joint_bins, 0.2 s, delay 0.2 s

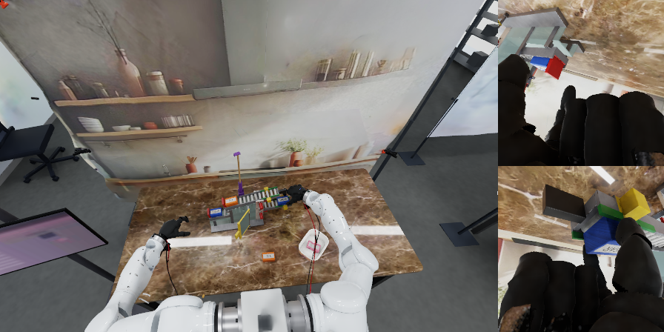R joints -48 -52 46 -58 -39 -27 10, 604 -218 137, -6 67 -74, -100 -9 0, 38, tips 2 -115 211, 11 -169 196, -24 -127 100, -12 -129 91, 9 -120 82. L joints 92 -26 -68 -82 10 -24 8, 462 347 145, 15 -80 -58, 98 19 0, 54, tips -41 110 206, -24 174 201, -28 125 101, -16 122 93, 2 118 86. Camera -85 28 1237, 66 -3 -75, -7 -100 -2

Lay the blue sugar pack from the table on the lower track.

127 128 128 127 128 130 128 171 126 130 128 127 126 129 128 128 128 128 128 128 128 128 128 128 128 128 128 128 128 128 144 128 128 128 128 128 128 128 128 128 128 128 128 128 128 128
